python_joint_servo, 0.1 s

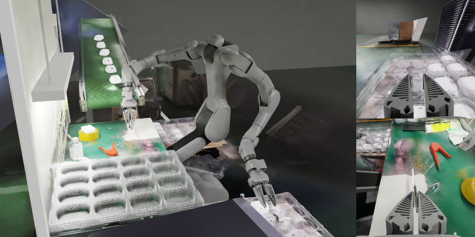R joints -26 -64 -68 -110 26 -44 58, 495 -142 322, 7 44 -89, 99 -16 0, 13. L joints 140 -4 -16 -102 -44 -24 45, 1 628 132, 8 86 -50, 100 -9 0, 42. Camera 883 1744 1064, -33 -88 -34, -94 35 0
right.servo_j([-0.450, -1.115, -1.189, -1.920, 0.455, -0.769, 1.004])
right.gripper.move(0.013)
left.servo_j([2.451, -0.073, -0.286, -1.776, -0.775, -0.425, 0.786])
left.gripper.move(0.042)

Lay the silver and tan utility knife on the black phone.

right.servo_j([-0.447, -1.116, -1.186, -1.920, 0.458, -0.769, 1.007])
right.gripper.move(0.008)
